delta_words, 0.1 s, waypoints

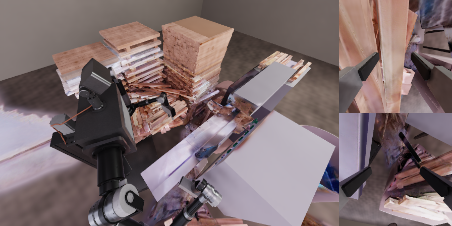R 112 875 60, -6 100 -2, 86 5 -50, 82. L 12 1007 694, 21 97 -13, 63 -24 -74, 54. Camera 930, 0 80 60, 100 0 0

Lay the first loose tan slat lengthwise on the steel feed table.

R right 0 tipaway 0 L right 3 down 8 near 2 tipaway 0 close 1
